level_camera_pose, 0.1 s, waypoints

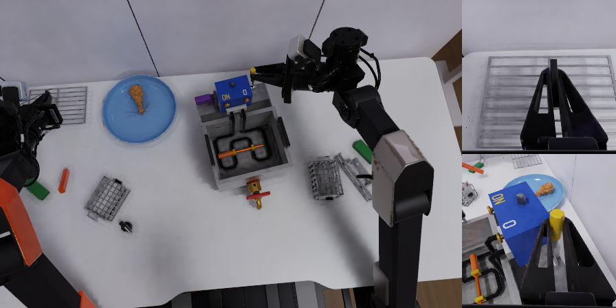R 52 628 354, -97 19 16, 18 7 98, 11. L -462 751 357, -5 51 86, 100 -1 7, 6. Camera 837, 0 96 27, 100 0 0
R513657339403519516518507598011 L385688339495551586600499507006

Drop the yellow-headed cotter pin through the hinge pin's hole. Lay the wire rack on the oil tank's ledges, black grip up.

R513657338403518516518507598000 L385688339495550586600499507000
